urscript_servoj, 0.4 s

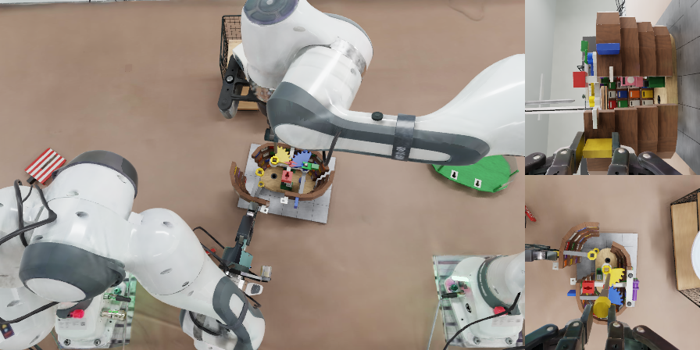R joints 48 12 15 -92 -6 102 -15, 308 10 357, 4 -5 -100, 98 -19 5, 18. L joints -62 36 -37 -143 106 71 -77, 187 78 132, 95 -31 2, 3 2 -100, 28. Camera -41 28 1065, 32 2 -95, -1 -100 -3
servoj([0.8356, 0.2027, 0.2547, -1.5986, -0.0976, 1.7731, -0.2588]) # right
rq_move(201) # right
servoj([-1.0834, 0.6272, -0.6486, -2.5013, 1.8545, 1.2364, -1.3442]) # left
rq_move(169) # left

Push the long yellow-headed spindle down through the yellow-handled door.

servoj([0.8259, 0.1830, 0.2560, -1.6250, -0.0646, 1.7966, -0.2644]) # right
rq_move(254) # right
servoj([-1.0885, 0.6366, -0.6454, -2.4989, 1.8621, 1.2271, -1.3562]) # left
rq_move(254) # left
